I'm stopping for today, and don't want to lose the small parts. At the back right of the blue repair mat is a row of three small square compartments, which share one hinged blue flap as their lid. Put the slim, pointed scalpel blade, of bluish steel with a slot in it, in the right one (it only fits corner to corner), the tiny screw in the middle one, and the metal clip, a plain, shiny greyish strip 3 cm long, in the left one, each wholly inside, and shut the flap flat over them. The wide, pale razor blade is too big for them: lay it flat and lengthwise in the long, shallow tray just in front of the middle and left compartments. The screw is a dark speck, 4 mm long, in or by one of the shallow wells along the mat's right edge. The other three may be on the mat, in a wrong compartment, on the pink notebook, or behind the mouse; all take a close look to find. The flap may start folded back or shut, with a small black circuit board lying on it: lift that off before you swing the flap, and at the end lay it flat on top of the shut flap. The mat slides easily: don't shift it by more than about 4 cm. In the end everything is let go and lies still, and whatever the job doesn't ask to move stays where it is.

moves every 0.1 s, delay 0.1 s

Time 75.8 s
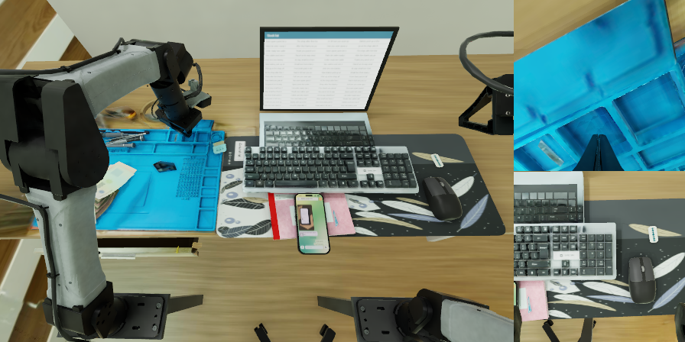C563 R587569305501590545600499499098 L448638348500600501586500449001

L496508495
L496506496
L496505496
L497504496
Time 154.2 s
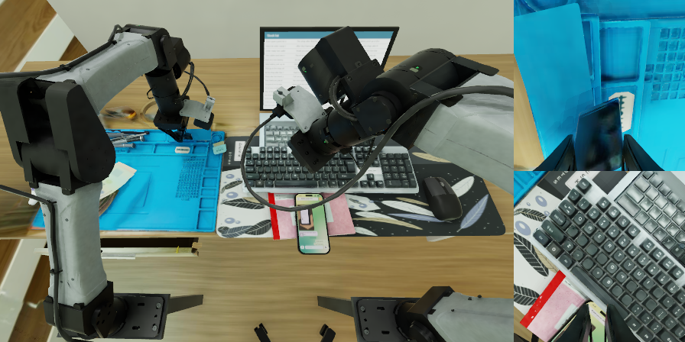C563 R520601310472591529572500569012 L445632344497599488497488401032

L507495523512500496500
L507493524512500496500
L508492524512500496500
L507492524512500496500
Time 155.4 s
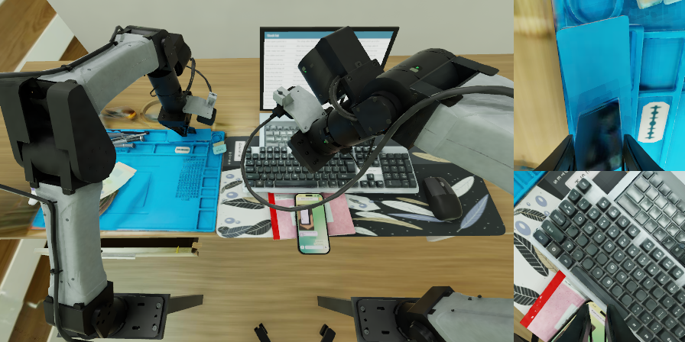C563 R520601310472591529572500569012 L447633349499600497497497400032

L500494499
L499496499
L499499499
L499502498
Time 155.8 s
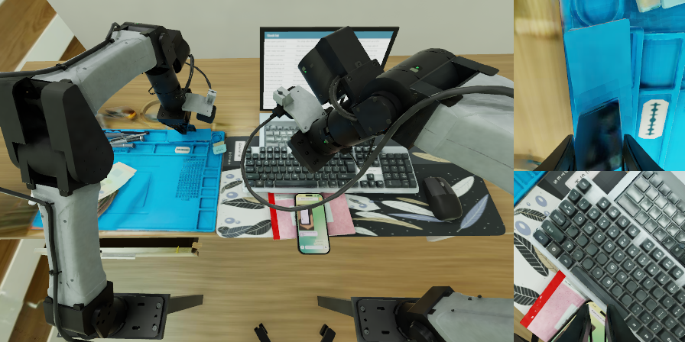C563 R520601310472591529572500569012 L447631350500600499497499400032

L499503498
L499503498
L499503498
L499503498
L499503498
L499503498
L499503498
L499502498
L499502499
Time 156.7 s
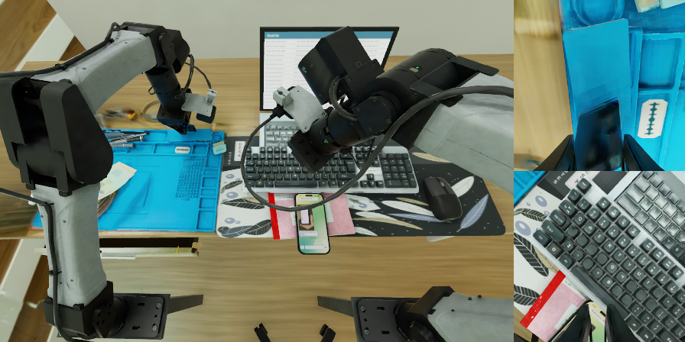C563 R520601310472591529572500569012 L447631349500600499497499400032

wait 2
L500505498
L500508497
L500508498
L501505501501501500500
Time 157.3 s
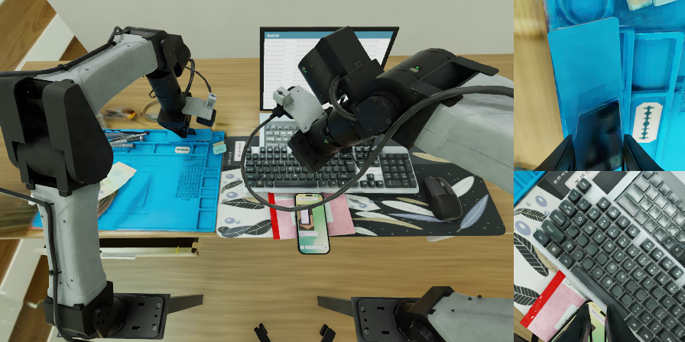C563 R520601310472591529572500569012 L447633348500600496497496400032

L501503503
L501502503
L501503503
L502501504
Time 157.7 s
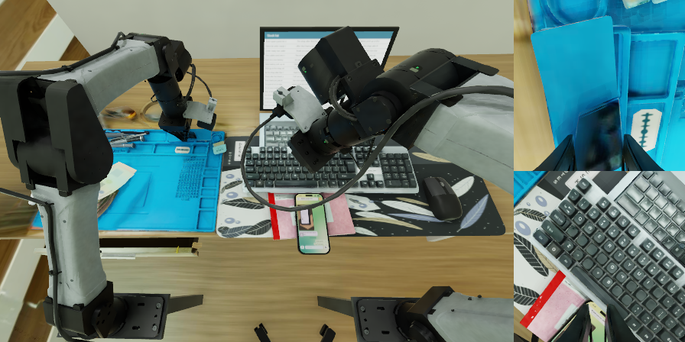C563 R520601310472591529572500569012 L447636347499600495497495400032

L502501504
L502501504
L502501504
L502501504
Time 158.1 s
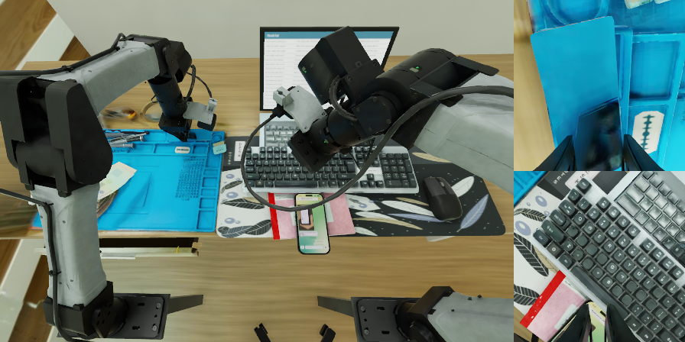C563 R520601310472591529572500569012 L447636347499600495497495400032

L502500504
L502501504
L501501504
L501500503
L501501502
L501501502
L501500502
L501500502
L501500502
L501500502
L501500502
hold
hold
L501500502
hold
L501500502
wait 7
L501500501500500500514
L501500501500500500512
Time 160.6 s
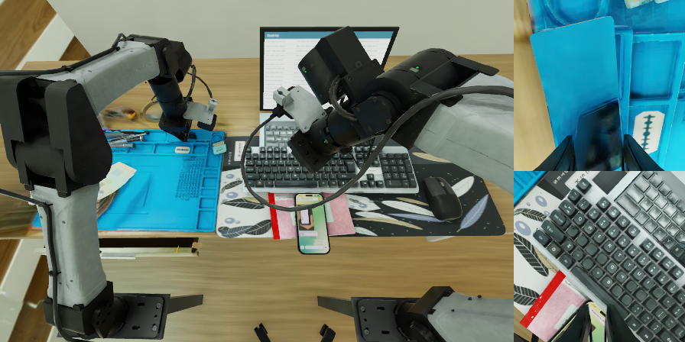C563 R520601310472591529572500569012 L447636347499600495496495400035

L501500503501499500508
L498501500
L494501493496498501500
L494501490495498501500
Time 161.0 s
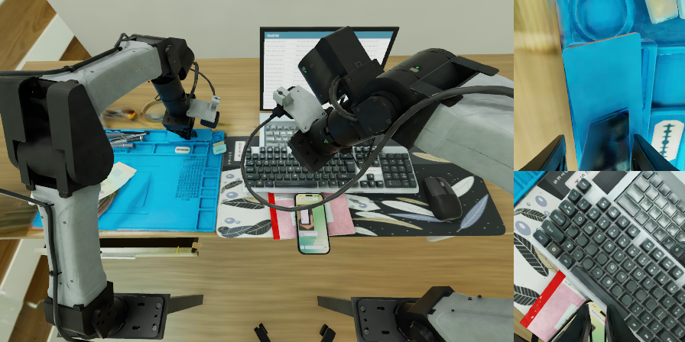C563 R520601310472591529572500569012 L449636350500600502495502400044

L495501490495499501500
L496501491495499501500
L497493493496499501500
L497485496
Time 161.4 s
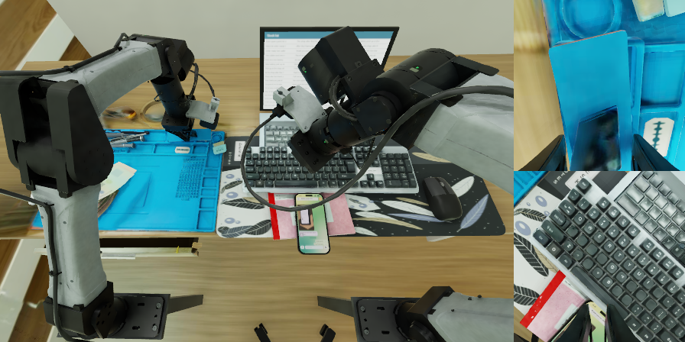C563 R520601310472591529572500569012 L449635349500600499495499400044

L498480498
L497478497
L496476493
L494475491
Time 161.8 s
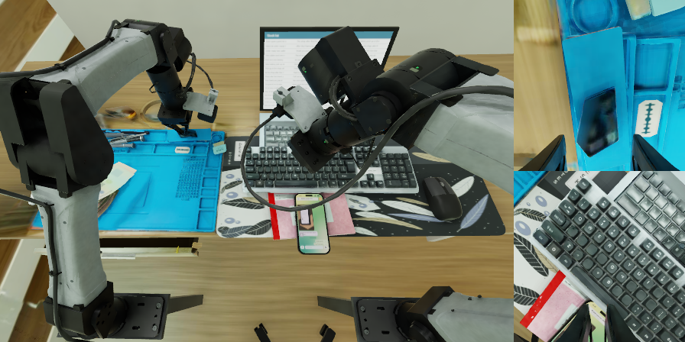C563 R520601310472591529572500569012 L449628349500600499495499400044

L488472483
L483467478
L476463471
L473458468
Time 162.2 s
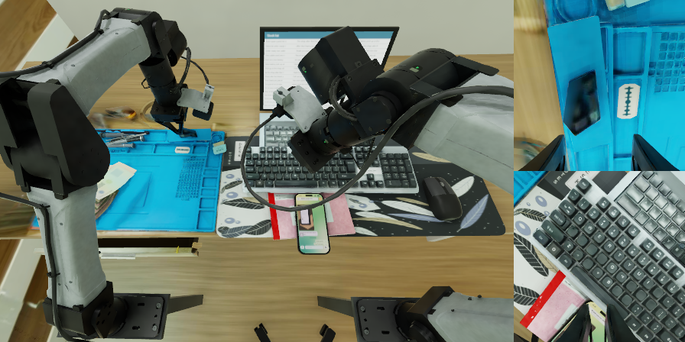C563 R520601310472591529572500569012 L445622344499600495497495400044

L481468476
L489480487
L496493494
L498500495
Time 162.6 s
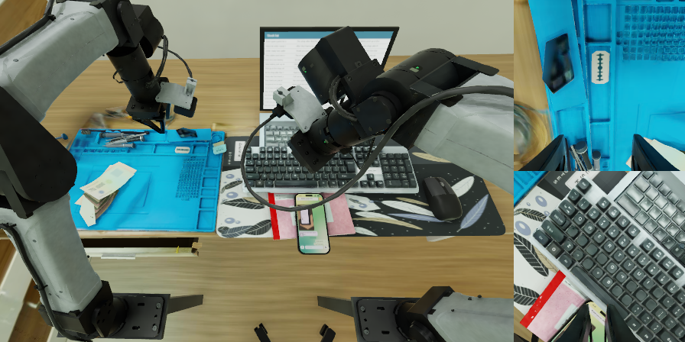C563 R520601310472591529572500569012 L441614339500600497498497400044

L498500495
L498499495
L498497498
L499495500
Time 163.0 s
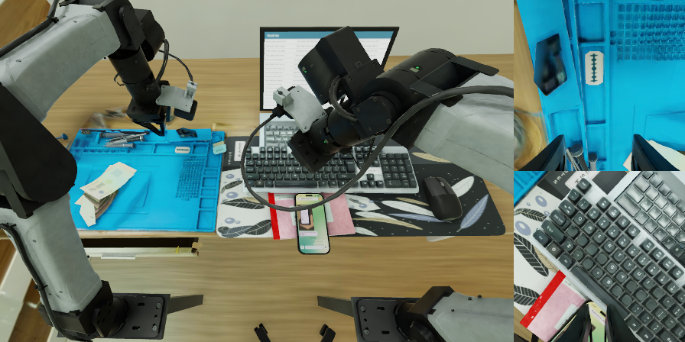C563 R520601310472591529572500569012 L441615338499600495497495400044

L499495500
L499495500
L499497501
L499499502
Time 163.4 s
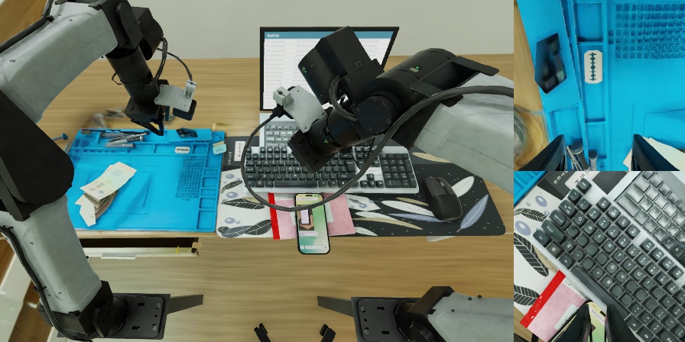C563 R520601310472591529572500569012 L441613338499600496496496400044

L499501502
L499501502
L499501502
L500501502
L500501502
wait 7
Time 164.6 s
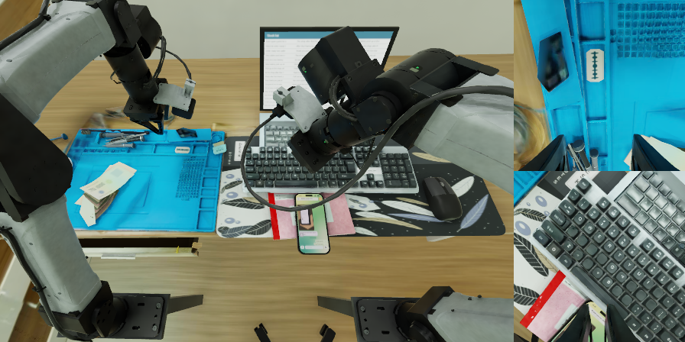C563 R520601310472591529572500569012 L440613338500600497496497400044

L500502500
L500503500
L500503500
L500502500
L500503499
L500502499
L500502499
L500502499
L500502499
L500502499
L500502499
hold
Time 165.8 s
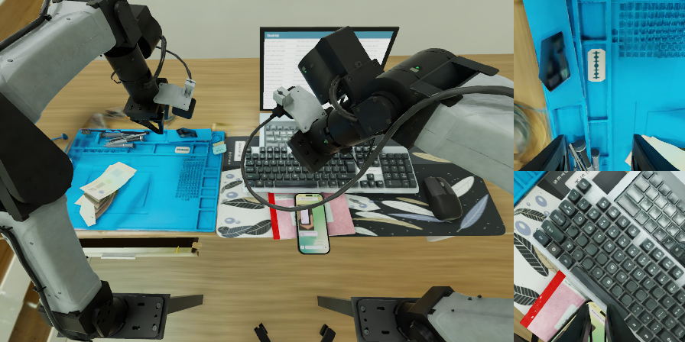C563 R520600310472591529572500569012 L440613338499600497496497400044

hold
hold
hold
hold
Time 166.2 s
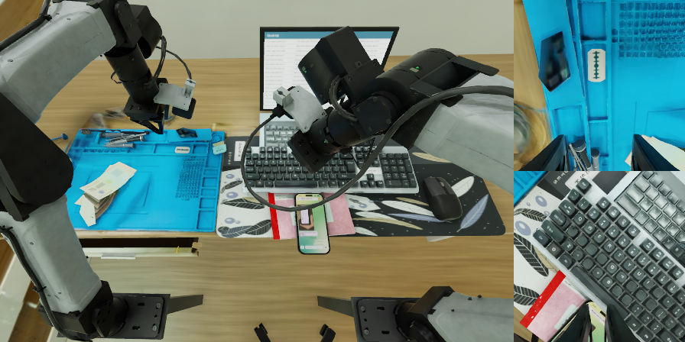C563 R520600310472591529572500569012 L440613338499600497496497400044

done
